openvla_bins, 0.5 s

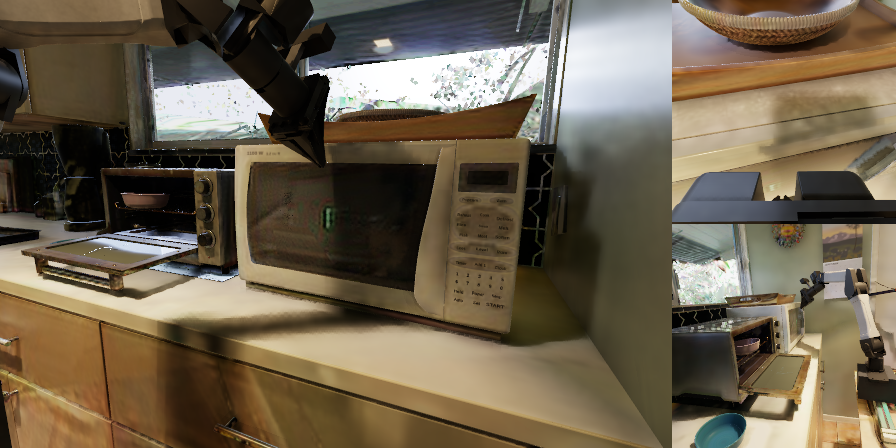R -28 -102 524, 54 40 74, 79 9 -61, 3. Camera 260, 1 -99 -17

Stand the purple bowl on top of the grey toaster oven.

36 127 168 124 63 115 48
